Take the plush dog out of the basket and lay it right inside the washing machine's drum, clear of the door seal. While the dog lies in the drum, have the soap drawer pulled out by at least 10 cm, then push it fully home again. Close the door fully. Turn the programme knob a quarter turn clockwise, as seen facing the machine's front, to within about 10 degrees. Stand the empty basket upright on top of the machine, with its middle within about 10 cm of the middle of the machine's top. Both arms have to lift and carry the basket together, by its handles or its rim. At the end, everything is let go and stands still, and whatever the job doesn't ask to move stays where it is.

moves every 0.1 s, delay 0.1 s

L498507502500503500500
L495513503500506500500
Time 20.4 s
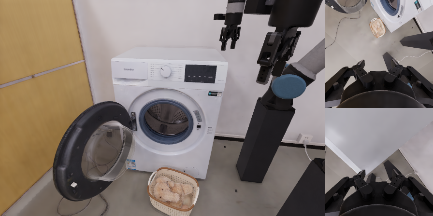C529 R583528462501600499576500565085 L561528341499600501577500564085

L489533509500514500500
L483552513500522499500
L476575519501532499500
L470593523501540499500
L467605526501545499500
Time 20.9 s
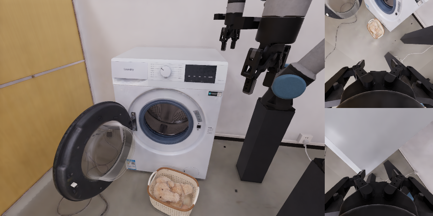C529 R583528462501600499576500565085 L556541345499600502589500547085

L465613527502548500500
L464617528502550500500
L464619528502551500500
L465619527502551500500
L466618527502550500500
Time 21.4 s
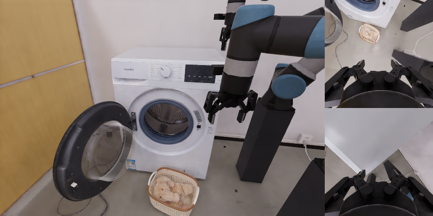C529 R583528462501600499576500565085 L544574355500600504600500497085

L466616526502549501500
L467615526502549501500
L467614525502548501500
L467614525502548501500
L465615526502549502479
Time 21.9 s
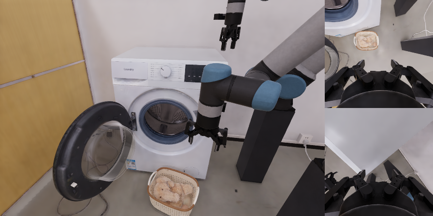C529 R583528462501600499576500565085 L534607364501600506586502448085

L464616527502550502479
L464617528503550502479
L463618528503551502490
L463619528503551503488
L463619528503551503500
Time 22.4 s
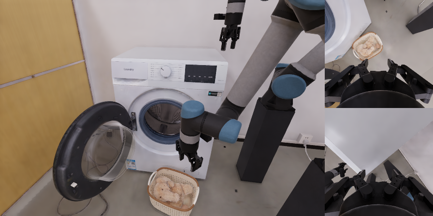C529 R583528462501600499576500565085 L522641373503600508548506413064

L463620528503551503500
L464619528504551503500
L467611526503547503500
L469603524503543503500
L476583518503534503500
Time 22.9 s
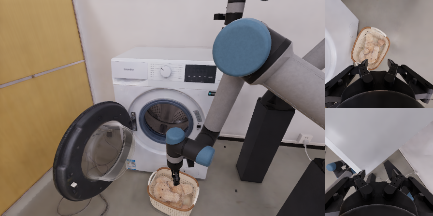C529 R583528462501600499576500565085 L511675382504599510498510401064

L482564513502526502500
L490543508501517501500
L495526504501510500500
L499515501500506500500
L501509499
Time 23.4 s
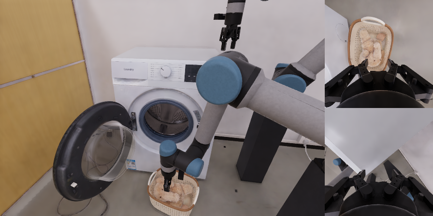C529 R583528462501600499576500565085 L506690386504599511477512404064

L502505498
L503504498
L503503498
L502502498
L501501499
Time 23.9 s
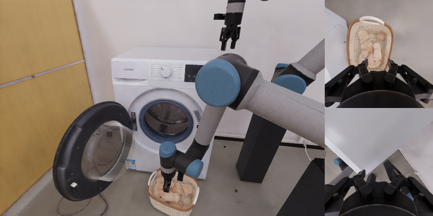C529 R583528462501600499576500565085 L506691386504599511475512404064

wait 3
L502505501
L504511502
L509527504
L513542508
L514556510
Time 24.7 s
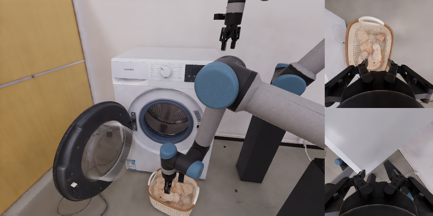C529 R583528462501600499576500565085 L508695386505599511475511404064

L514566512
L511567511
L508565511
L505556509
L503547508
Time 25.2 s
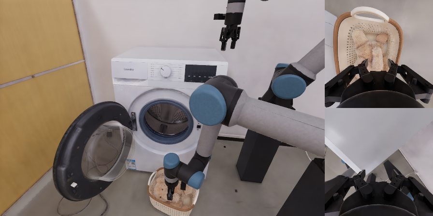C529 R583528462501600499576500565085 L512715388505599511475511404064

L502537507
L501530506
L501520505500499500460
L500513504500499500460
L500507503500499500460
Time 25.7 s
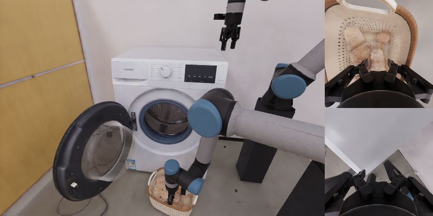C529 R583528462501600499576500565085 L512724390505599511476512404064

L500504502
L500502502500500500460
L500501502500500500461
L501501502500501500467
L501501502500501500468
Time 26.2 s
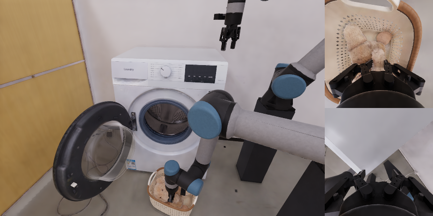C529 R583528462501600499576500565085 L512725390505599511476511404032

L501500502500501500468
L501500502501501500468
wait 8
L501493501
L501487501
L501474501
L500462502
L498442503
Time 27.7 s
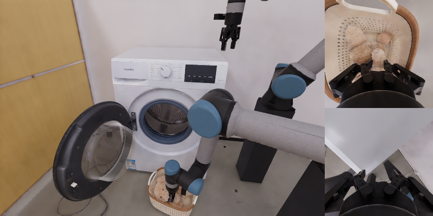C529 R583528462501600499576500565085 L513722389505599511476512404032

L497426503
L497411503
L497402503
L495398507502499500490
L492398511503498500490
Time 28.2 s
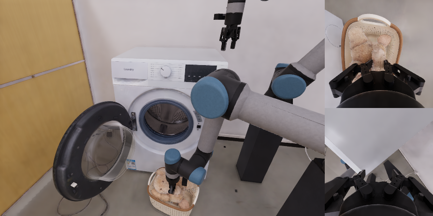C529 R583528462501600499576500565085 L513700390505599511476512404032

L482404524508496500490
L473410536512494499490
L465415548517492498490
L459419555519491498490
L461423557520488496490
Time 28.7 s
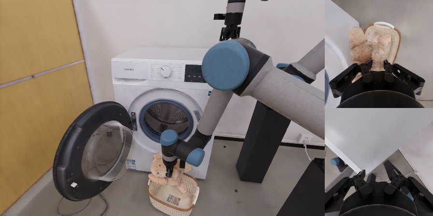C529 R583528462501600499576500565085 L507674399506598521481522404032

L464427556521485494490
L473432551520481490490
L480436547520477486490
L488439543519474482490
L493440540519471480490
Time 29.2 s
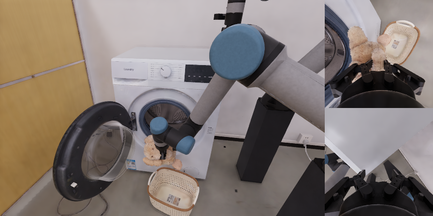C529 R583528462501600499576500565085 L500656414510591541503541409032

L495448534517474481490
L497455528514477484490
L497467520510484489490
L496476513507490493490
L496483508504495497490
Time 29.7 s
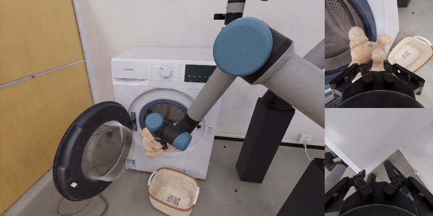C529 R583528462501600499576500565085 L500644423515582555532549419032

L496487505503498499490
L496489503
L496490502
L496492502
L497494501
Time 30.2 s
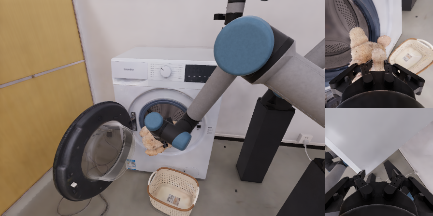C529 R583528462501600499576500565085 L499642424515580557534550421031

L498496501
hold
hold
hold
L501502500
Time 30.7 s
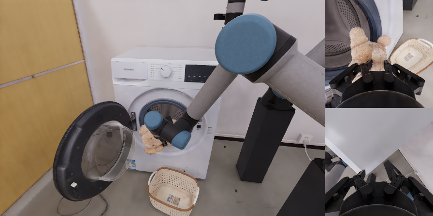C529 R583528462501600499576500565085 L499641424514580558534551421031

L501502500
L501502500
L501502500
L501502500
L501502500
L501502500
L501498502501497498490
L502495505502495496490
L503485512506489491490
L504476519509483487490
L508471526512480481490
L511469531513478476490
L518473536513480472490
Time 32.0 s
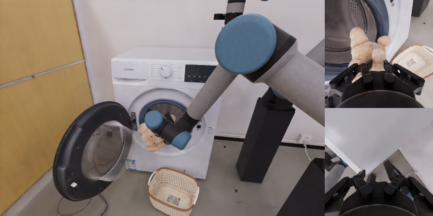C529 R583528462501600499576500565085 L499635429514574566551552431031

L523479539513482468490
L525483545513486467490
L526485549514490467490
L523487555515495471490
L520489559517499475490
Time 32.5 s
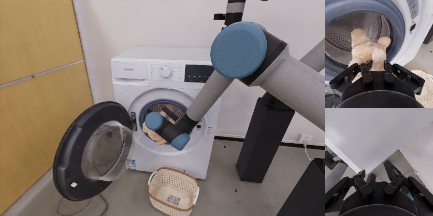C529 R583528462501600499576500565085 L507628444526556579577538448031

L515495561517504482490
L512502562518507489490
L510512561518510495490
L510520559518512499490
L508526556515512500490
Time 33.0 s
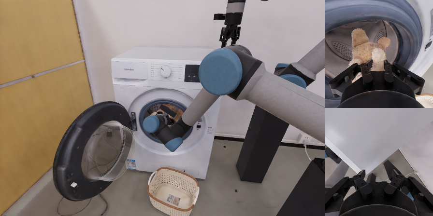C529 R583528462501600499576500565085 L510628460536539585578537450031

L507530554513511500490
L502531551507508497490
L497531550502505493490
L492530547497501489490
L488530545493498486490
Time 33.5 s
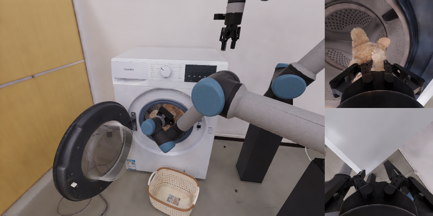C529 R583528462501600499576500565085 L511636476544530584575540447031

L486529542490495483490
L484529539488493481490
L484529534487492480490
L485528529487492480490
L488526523488492481490
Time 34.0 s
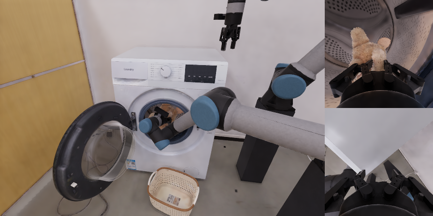C529 R583528462501600499576500565085 L506644488545532584583520448031

L491525517489492482490
L493523512489492483490
L495523509490492483490
L496521506491493485490
L497519505492493486490
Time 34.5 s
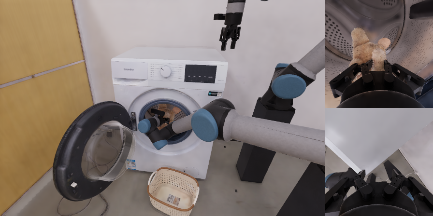C529 R583528462501600499576500565085 L504651493544534583589500454031

L498514503494495490490
L499513501495497493490
L501513499496498496490
L501513498497499497490
L502513498497499498490
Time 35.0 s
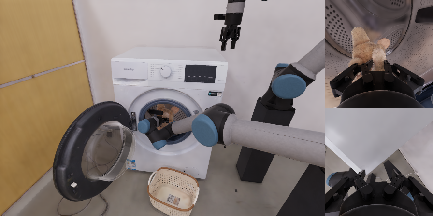C529 R583528462501600499576500565085 L503651495543534584590492457030

L502512498498499498490
L502512497
L502512497
L502512497
L502512497
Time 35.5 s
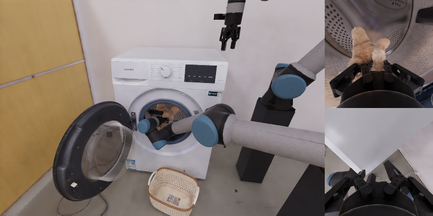C529 R583528462501600499576500565085 L503651495543534584590491457030

L502512497
L502512497
L502512497
L502512497
L502512497498499499530
L502511497498499499530
L502511497498499499530
L502511497498500499530
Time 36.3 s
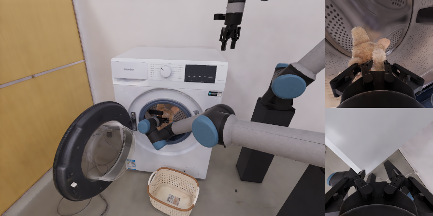C529 R583528462501600499576500565085 L503652495543534584590491458031

L502511497498500499529
L502509498498500499514
L502508498
L502506498
L502504499
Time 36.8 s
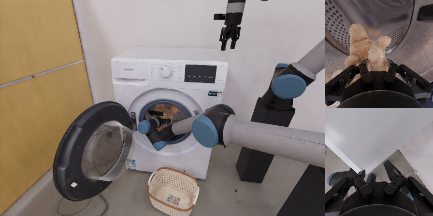C529 R583528462501600499576500565085 L503654494543535583590490458060

L501502499
hold
hold
L500498501
L500493499502502503500
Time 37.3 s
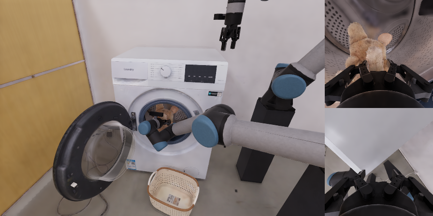C529 R583528462501600499576500565085 L503655494543536583590489458060

L501489496504503506500
L502479491508507513500
L503470486512510519500
L510460477517512525500
L516454469521514530500
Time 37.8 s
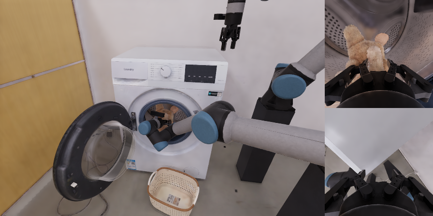C529 R583528462501600499576500565085 L505652491544535583588502452060

L522451458522513531500
L525450449521512531500
L521449441515507526500
L515448436509502520500
L506448432499495512500
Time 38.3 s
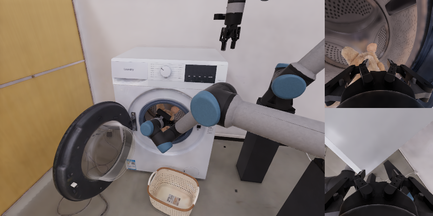C529 R583528462501600499576500565085 L512640477545531584576535446060

L499449429491490505500
L494458425485488502500
L491466422482487502500
L484478417483490505512
L478487414484492509512
